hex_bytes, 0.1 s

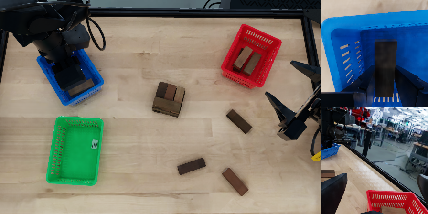R 270 534 219, -75 4 66, 63 -22 74, 80. L -233 676 317, -2 100 7, 50 7 -87, 22. Camera 708, 3 96 29, 100 -3 0

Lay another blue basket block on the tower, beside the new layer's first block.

8008008008008008000008047F7768800800800DE3
